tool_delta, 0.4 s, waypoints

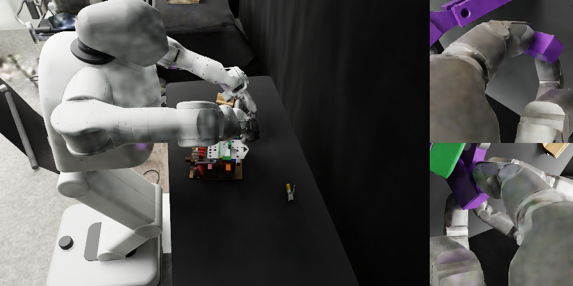R 110 926 942, -23 84 49, -95 -29 5, 15, tips -42 -83 194, -41 -106 195, -24 -78 97, -5 -82 91, 16 -87 80. L 128 980 1021, -27 74 -62, 89 44 14, 10, tips -41 85 192, -41 103 193, -25 77 99, -5 79 94, 14 83 85. Camera 1058, 0 73 69, 100 0 0

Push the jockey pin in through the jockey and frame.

R500500501500500500485t500500500i500500500l500500500 L500494500500500500490t500500500i500500500
